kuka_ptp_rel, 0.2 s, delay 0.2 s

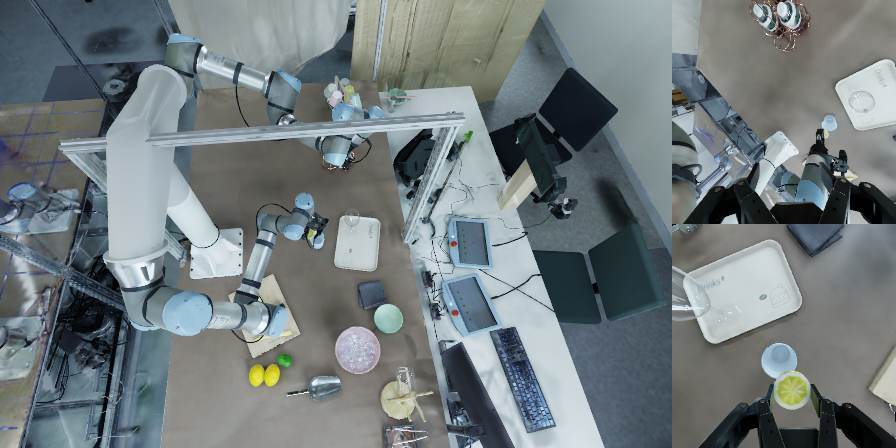R joints 33 -35 83 -99 112 100, 482 -4 148, 0 -1 -100, -58 -82 0, 57. L joints -68 -178 -51 -11 -140 -41, 598 155 510, -59 1 -80, 60 -65 -46, 88. Camera 528 -792 1770, 5 45 -89, 99 -10 0

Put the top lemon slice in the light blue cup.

R: PTP_REL {A1 -0.05, A2 -0.12, A3 0.06, A4 0.08, A5 -0.03, A6 0.04}
R: GRIP(45.8)
L: GRIP(87.1)
